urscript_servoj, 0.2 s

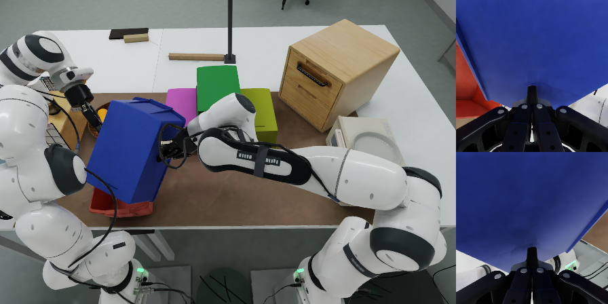R joints 53 -14 4 -122 43 141 19, 267 186 373, -5 76 -65, 23 -63 -75, 0. L joints 19 6 -6 -88 -24 44 66, 366 388 377, -64 -48 -61, -56 -26 79, 0. Camera -192 -17 1078, 56 -1 -83, -2 -100 0
servoj([0.9219, -0.2415, 0.0726, -2.1252, 0.7446, 2.4622, 0.3364]) # right
rq_move(254) # right
servoj([0.3301, 0.0964, -0.1003, -1.5407, -0.4220, 0.7724, 1.1534]) # left
rq_move(255) # left

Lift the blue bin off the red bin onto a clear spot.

servoj([0.8762, -0.4220, 0.0905, -2.2527, 0.5175, 2.4565, 0.2235]) # right
rq_move(255) # right
servoj([0.2800, -0.2211, -0.1450, -1.9102, -0.6288, 0.9756, 1.3054]) # left
